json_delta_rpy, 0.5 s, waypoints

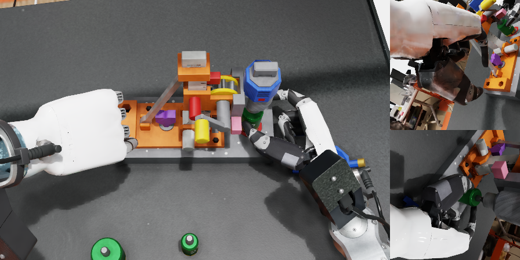R 403 -87 64, 55 80 -24, 83 -56 1, 32, tips 11 80 184, 0 128 183, -11 82 116, -28 85 117, -46 87 119. L 360 124 131, 40 5 -92, -4 100 3, 40, tips 6 -75 185, -4 -132 181, -16 -83 118, -33 -83 117, -51 -87 118. Camera 94 36 769, 39 -5 -92, -14 -99 0

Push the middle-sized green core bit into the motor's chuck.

{"right": {"position": {"x": 0.9, "y": 0.4, "z": 2.1}, "rotation": {"roll": 0.0, "pitch": 0.0, "yaw": -0.6}, "grip": 0.00, "thumb": {"thumb_x": 0.0, "thumb_y": -0.3, "thumb_z": 0.1}}, "left": {"position": {"x": -0.2, "y": 0.0, "z": -0.1}, "grip": 0.47, "thumb": {"thumb_x": 0.0, "thumb_y": -0.1, "thumb_z": 0.0}, "index": {"index_x": 0.0, "index_y": 0.2, "index_z": 0.0}}}
